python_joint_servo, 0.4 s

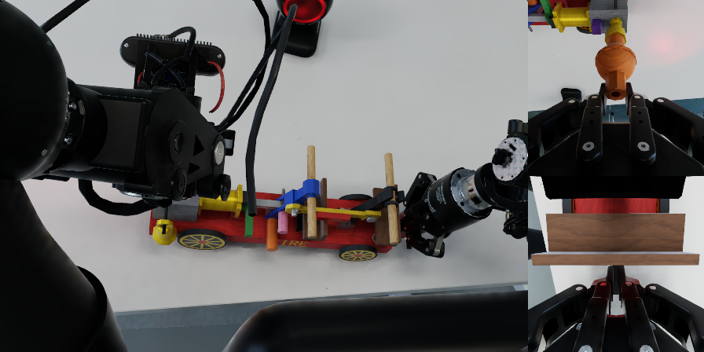R joints 77 -34 -30 93 59 -23 -18, 294 -182 35, 3 26 -97, 99 -11 0, 8. L joints -143 25 59 -127 6 5 23, 343 171 250, 49 -6 -87, 13 99 0, 24. Camera 3 197 883, 41 -18 -89, -9 -98 16
right.servo_j([1.343, -0.600, -0.519, 1.618, 1.032, -0.395, -0.306])
right.gripper.move(0.008)
left.servo_j([-2.492, 0.437, 1.025, -2.220, 0.097, 0.082, 0.396])
left.gripper.move(0.024)

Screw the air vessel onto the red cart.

right.gripper.move(0.000)
left.servo_j([-2.445, 0.420, 1.028, -2.218, 0.111, 0.120, 0.383])
left.gripper.move(0.000)
